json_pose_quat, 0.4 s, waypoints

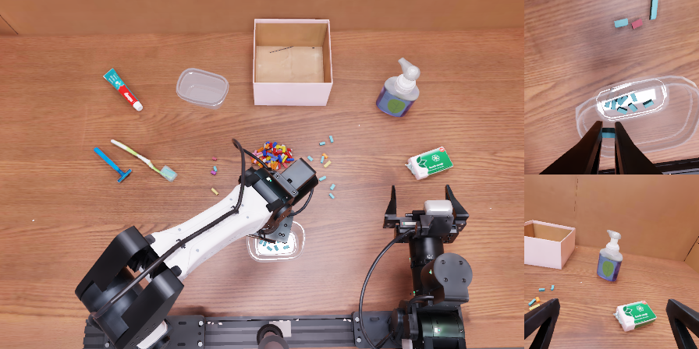R 242 -269 178, 99 -9 -10, -7 -98 21, 91. L 199 26 76, -1 1 -100, -27 -96 -1, 12. Camera 24 31 909, 34 0 -94, -2 -100 0
{"right": {"position": [0.242, -0.269, 0.178], "rotation": [0.101, 0.740, 0.046, 0.663], "gripper": 0.091}, "left": {"position": [0.199, 0.026, 0.076], "rotation": [0.004, -0.991, 0.136, 0.005], "gripper": 0.012}}

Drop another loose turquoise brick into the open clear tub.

{"right": {"rotation": [0.101, 0.740, 0.045, 0.664]}, "left": {"position": [0.187, 0.017, 0.063], "rotation": [0.004, -0.994, 0.109, 0.005], "gripper": 0.009}}
